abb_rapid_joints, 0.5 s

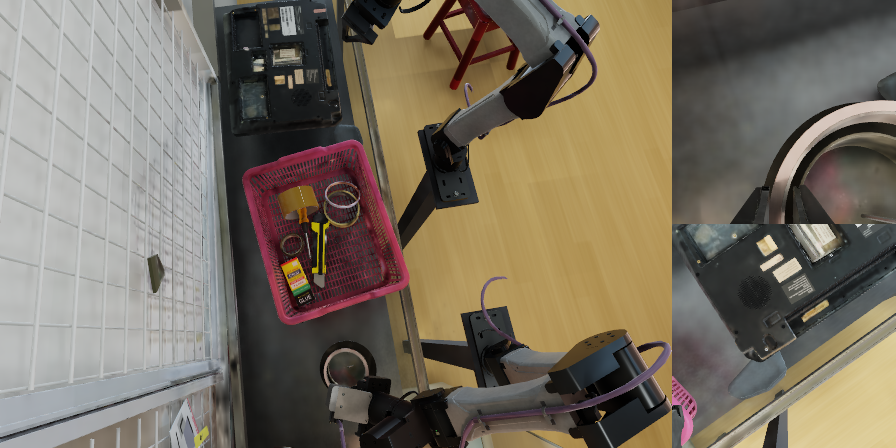R joints -50 73 89 -78 -7 -12, 193 -426 310, 39 -28 -88, -59 -81 -1, 90. L joints 14 83 29 2 25 25, 327 242 61, 64 -27 -72, -34 -94 5, 9. Camera 324 130 928, -4 -27 -96, -99 16 0
T_ROB_R: MoveAbsJ [-49.8,73.2,89.4,-78.3,-6.6,-11.7], vmax, fine, tool0;
T_ROB_R: g_MoveTo 89.5;
T_ROB_L: MoveAbsJ [14.2,83.3,29.0,1.9,24.5,24.9], vmax, fine, tool0;
T_ROB_L: g_MoveTo 9.0;

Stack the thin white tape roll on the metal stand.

T_ROB_R: g_MoveTo 89.6;
T_ROB_L: MoveAbsJ [13.8,84.1,27.5,3.1,24.3,24.0], vmax, fine, tool0;
T_ROB_L: g_MoveTo 25.5;
